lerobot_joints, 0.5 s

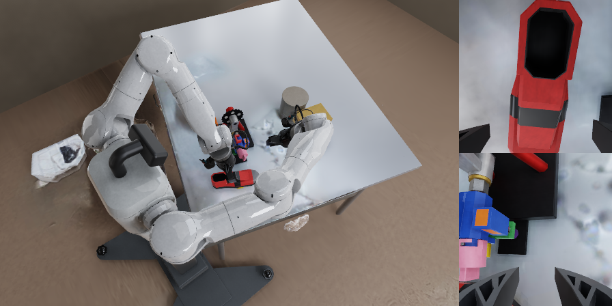R joints 2 -74 -21 -40 59 35 78, 517 -29 161, -21 53 -82, 89 -24 -38, 29. L joints -39 -81 44 -119 4 -10 -38, 322 -12 122, 20 -10 -98, 39 92 -1, 86. Camera -6 -449 1199, 30 41 -86, 81 -59 0
{"right_j1.pos": 1.7, "right_j2.pos": -74.4, "right_j3.pos": -21.3, "right_j4.pos": -40.0, "right_j5.pos": 59.4, "right_j6.pos": 35.5, "right_j7.pos": 77.8, "right_grip.pos": 32, "left_j1.pos": -39.2, "left_j2.pos": -81.2, "left_j3.pos": 43.6, "left_j4.pos": -119.5, "left_j5.pos": 3.7, "left_j6.pos": -9.5, "left_j7.pos": -37.7, "left_grip.pos": 95}

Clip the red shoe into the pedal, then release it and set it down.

{"right_j1.pos": 1.7, "right_j2.pos": -74.4, "right_j3.pos": -21.3, "right_j4.pos": -40.0, "right_j5.pos": 59.4, "right_j6.pos": 35.5, "right_j7.pos": 77.8, "right_grip.pos": 33, "left_j1.pos": -39.6, "left_j2.pos": -81.0, "left_j3.pos": 43.5, "left_j4.pos": -119.7, "left_j5.pos": 3.6, "left_j6.pos": -9.6, "left_j7.pos": -37.8, "left_grip.pos": 97}
